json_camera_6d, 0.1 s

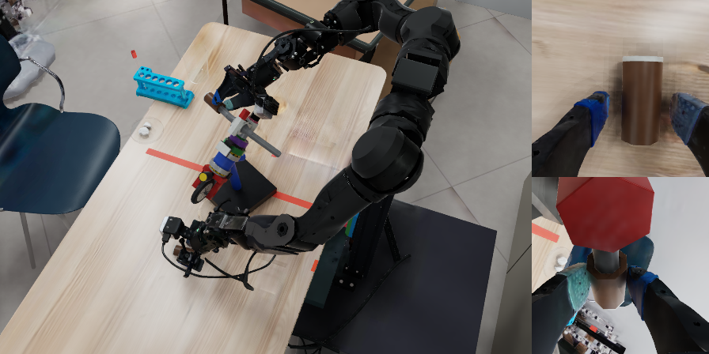R -103 -161 1266, -79 52 32, -50 -26 -83, 25. L -189 182 1354, -47 36 80, 28 -80 53, 42. Camera 1240, 0 -56 -83
{"right": {"position": [-0.103, -0.161, 1.266], "rotation": [0.343, 0.817, -0.465, -0.501, -0.260, -0.826], "gripper": 0.025}, "left": {"position": [-0.189, 0.182, 1.354], "rotation": [-0.837, -0.474, -0.275, 0.282, -0.803, 0.526], "gripper": 0.042}}

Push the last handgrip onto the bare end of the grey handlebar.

{"right": {"position": [-0.103, -0.159, 1.268], "rotation": [0.344, 0.816, -0.464, -0.504, -0.256, -0.825], "gripper": 0.000}, "left": {"position": [-0.189, 0.182, 1.355], "rotation": [-0.833, -0.480, -0.276, 0.283, -0.797, 0.534], "gripper": 0.000}}
